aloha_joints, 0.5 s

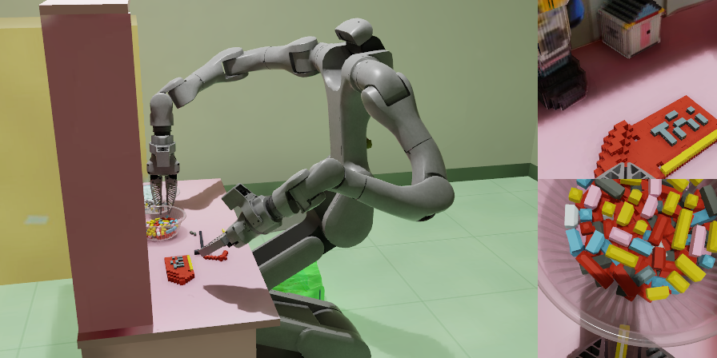R joints -8 -59 -90 -103 20 -46 60, 266 -206 39, 5 21 -98, 99 -12 3, 19. L joints 108 36 -21 -135 -17 55 -44, 222 226 94, 62 -49 -62, -62 -78 0, 0. Base. Camera 477 1643 812, -27 -90 -34, -96 29 0
[1.886, 0.624, -0.365, -2.351, -0.294, 0.961, -0.763, 0.00, -0.140, -1.030, -1.574, -1.801, 0.342, -0.799, 1.042, 0.16, 0.000, 0.000, 0.000]

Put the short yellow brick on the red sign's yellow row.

[1.886, 0.624, -0.365, -2.351, -0.294, 0.961, -0.763, 0.00, -0.168, -1.006, -1.578, -1.769, 0.342, -0.784, 1.012, 0.17, 0.000, 0.000, 0.000]
